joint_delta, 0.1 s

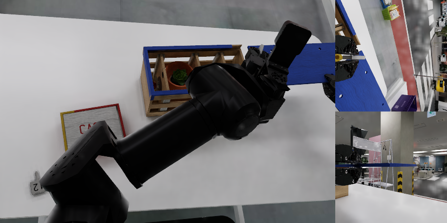R joints -6 -48 6 -62 -121 44 32, 534 -398 137, 88 48 0, 1 -2 -100, 6. L joints -49 9 -60 -94 65 38 47, 572 -167 198, 78 -42 -46, -47 -88 0, 8. Camera 151 209 735, 43 -20 -88, -10 -98 17

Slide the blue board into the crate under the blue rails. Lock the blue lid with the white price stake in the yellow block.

R512504495482497489491494 L500500500500500500500492
